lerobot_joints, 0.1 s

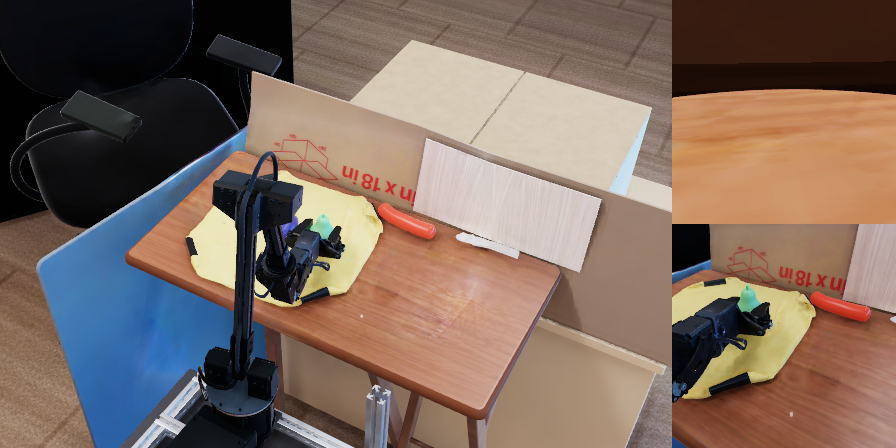R joints 13 12 63 3 -72 0, 318 60 49, 98 18 -8, -18 98 1, 40. Camera -566 -474 987, 65 37 -67, 50 -87 0
{"j1.pos": 12.7, "j2.pos": 11.6, "j3.pos": 62.8, "j4.pos": 3.1, "j5.pos": -72.3, "j6.pos": 0.1, "grip.pos": 77}

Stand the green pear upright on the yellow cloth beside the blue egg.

{"j1.pos": 12.0, "j2.pos": 15.3, "j3.pos": 62.8, "j4.pos": 2.8, "j5.pos": -76.7, "j6.pos": -0.3, "grip.pos": 64}
